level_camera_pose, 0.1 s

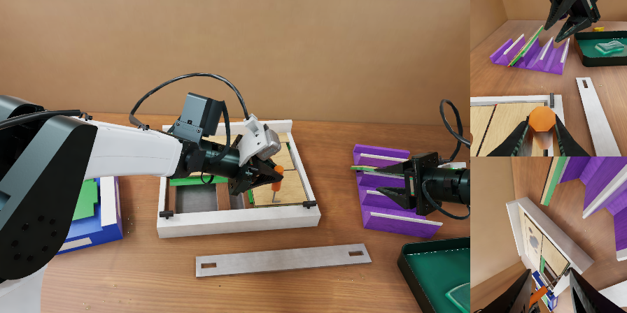R 305 455 419, -51 59 63, 17 78 -59, 38. L 90 444 417, 91 40 10, 10 3 -99, 18. Camera 590, 2 69 72, 100 -3 0
R576614355449559563517578441038 L523611354591540510510503401018

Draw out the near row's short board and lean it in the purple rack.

R565613352437554556531584455038 L523611354591540510510503401002
